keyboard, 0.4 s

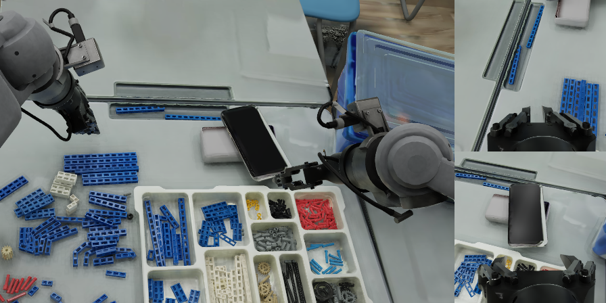R 299 772 545, -21 87 45, 91 1 41, 88. L -55 827 630, 34 89 32, 41 17 -90, 18. Camera 864, 18 79 59, 98 -22 0

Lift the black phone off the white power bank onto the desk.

R> a14 f5 w18 k2 l1 L> d11 f9 w34 k2 e5 j2 x1
